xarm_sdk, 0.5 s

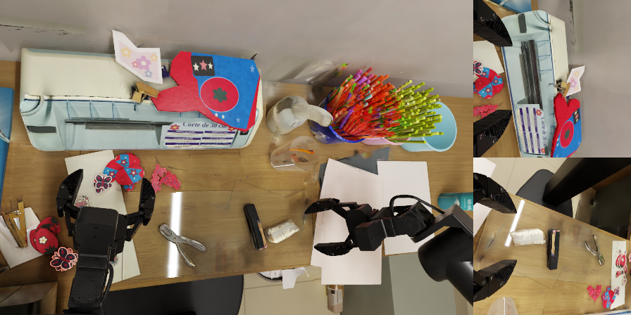R 225 -262 89, -12 49 -86, 97 24 0, 84. L 373 213 168, 81 -15 -56, -17 -99 2, 105. Camera 316 197 842, 12 -33 -94, -4 -94 32
right.set_servo_cartesian([225.5, -261.5, 88.7, 179.8, -30.2, 103.9])
right.set_gripper_position(681)
left.set_servo_cartesian([372.8, 212.9, 168.3, 178.3, -55.6, -8.2])
left.set_gripper_position(850)

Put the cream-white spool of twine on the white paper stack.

right.set_servo_cartesian([223.1, -252.7, 87.4, 179.9, -30.1, 106.0])
